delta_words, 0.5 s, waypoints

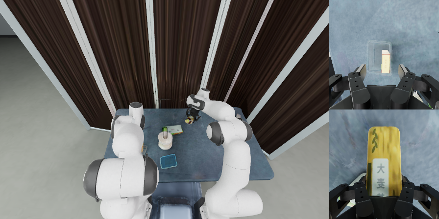R 242 1019 781, -24 96 -18, 78 8 -62, 49. L -205 913 538, -12 99 -8, 17 10 98, 60. Camera 1120, 0 75 67, 100 0 0

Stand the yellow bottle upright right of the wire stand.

R right 26 up 36 near 37 tipnear 15 cw 9 tipleft 18 close 40 L right 9 up 11 near 5 tipnear 1 cw 1 tipright 2 open 1
